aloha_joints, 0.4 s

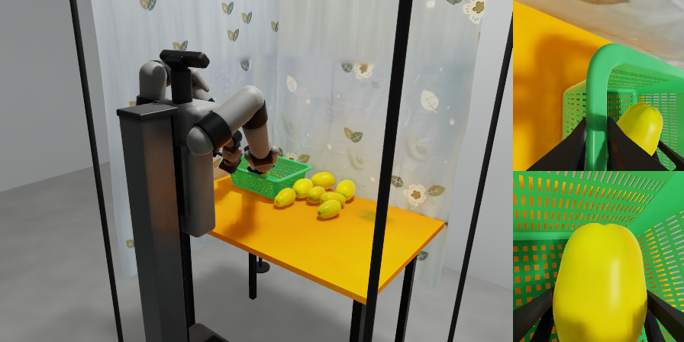R joints -27 -18 -36 -48 -28 14 -26, 583 201 61, 47 62 -63, 88 -28 39, 67. L joints -83 23 -117 -87 -114 -56 -35, 460 249 104, 63 48 -62, 71 -3 70, 16. Camera -812 -937 720, 72 60 -34, 64 -77 0
[-1.455, 0.406, -2.043, -1.518, -1.994, -0.984, -0.613, 0.17, -0.464, -0.322, -0.628, -0.839, -0.492, 0.249, -0.454, 0.74]

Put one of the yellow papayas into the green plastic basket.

[-1.455, 0.406, -2.043, -1.518, -1.994, -0.984, -0.613, 0.10, -0.458, -0.408, -0.510, -0.701, -0.614, 0.164, -0.448, 0.68]
